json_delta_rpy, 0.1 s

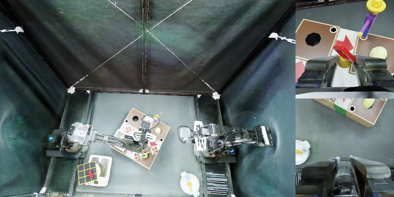R -3 -289 285, 2 22 -98, 100 0 2, 17. L 84 -25 146, 69 -14 -71, -19 -98 0, 21. Camera -220 -21 1244, 43 -1 -90, 3 -100 3

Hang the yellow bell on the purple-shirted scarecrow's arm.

{"right": {"grip": 0.31}, "left": {"position": {"x": 1.6, "y": -1.5, "z": 0.0}, "grip": 0.14}}
